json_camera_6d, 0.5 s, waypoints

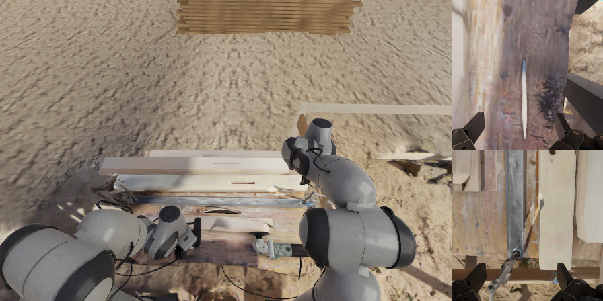R 352 123 1109, 0 64 77, 1 -77 64, 88. L -199 431 1069, -1 63 78, 3 78 -63, 88. Camera 1150, 1 -63 -78
{"right": {"position": [0.352, 0.123, 1.109], "rotation": [-1.000, -0.006, 0.002, 0.006, -0.772, 0.635], "gripper": 0.088}, "left": {"position": [-0.199, 0.431, 1.069], "rotation": [1.000, -0.018, 0.024, 0.029, 0.778, -0.628], "gripper": 0.088}}

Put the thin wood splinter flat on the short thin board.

{"right": {"position": [0.352, 0.123, 1.109], "rotation": [-1.000, -0.007, 0.002, 0.006, -0.772, 0.636], "gripper": 0.088}, "left": {"position": [-0.194, 0.437, 1.072], "rotation": [0.999, -0.028, 0.032, 0.042, 0.777, -0.628], "gripper": 0.044}}
